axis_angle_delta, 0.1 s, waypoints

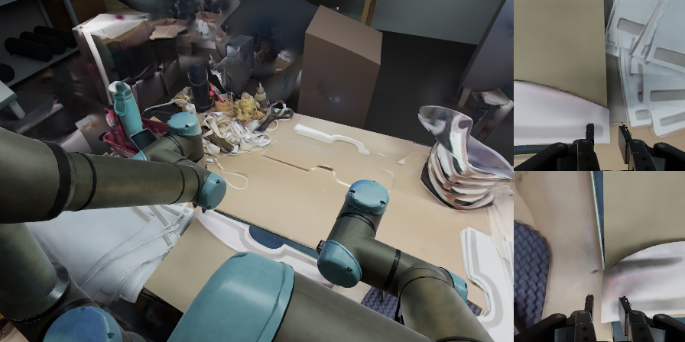R 395 -152 57, 0 0 -100, 16 99 0, 29. L 446 287 58, -1 0 -100, 11 99 0, 29. Camera -27 -107 816, 64 28 -72, 40 -92 0

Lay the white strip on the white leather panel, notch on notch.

right position: 0.1 -3.4 6.8; rotation: -0.13 -0.89 0.45 0.1; gripper: 3.0
left position: 0.0 3.4 6.9; rotation: -0.34 -0.12 0.93 0.4; gripper: 3.0
